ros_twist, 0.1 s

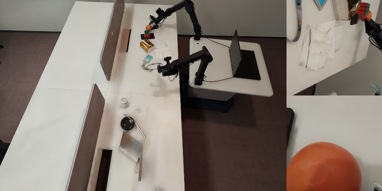R 549 -374 56, 71 25 -66, 32 -95 -1, 86. L 343 275 202, 34 -80 -50, 22 -45 87, 87. Camera 421 1155 1258, 6 -45 -89, -99 -14 0

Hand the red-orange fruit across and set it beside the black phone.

right_twist: {linear: {x: -0.078, y: -0.028, z: 0.107}, angular: {x: 0.00, y: 0.00, z: 0.00}}
right_gripper: {position: 0.088}
left_twist: {linear: {x: 0.000, y: 0.000, z: 0.000}, angular: {x: 0.00, y: 0.00, z: 0.00}}
left_gripper: {position: 0.088}
